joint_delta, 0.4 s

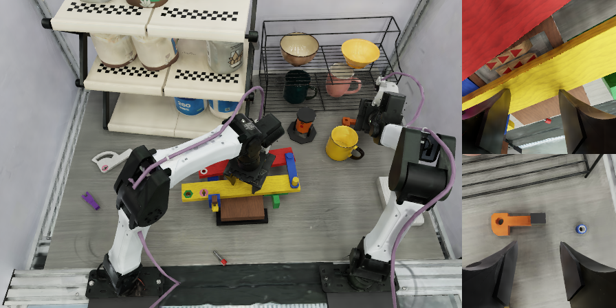R joints -16 108 61 10 -2 -4, 477 -428 60, 79 -17 -59, -20 -98 2, 50. L joints -53 116 101 -64 -5 -25, 242 -16 103, 17 -9 -98, -45 -89 0, 57. Camera -193 21 953, 53 0 -85, -2 -100 -1

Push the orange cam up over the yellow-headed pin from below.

R496502492528471493501 L499510497506508498499
